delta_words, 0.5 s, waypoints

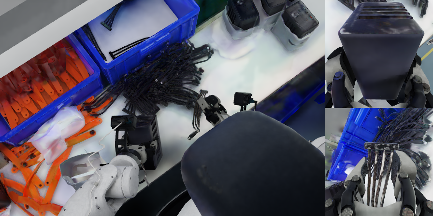R 131 1165 369, -57 15 81, 57 78 26, 39. L -59 1168 237, 23 78 59, 96 -27 -2, 77. Camera 1298, 0 96 28, 100 0 0

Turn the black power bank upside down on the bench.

R left 15 down 6 near 27 tipnear 19 cw 11 tipleft 34 close 39 L left 11 down 2 near 2 tipaway 25 ccw 11 tipright 14 close 41
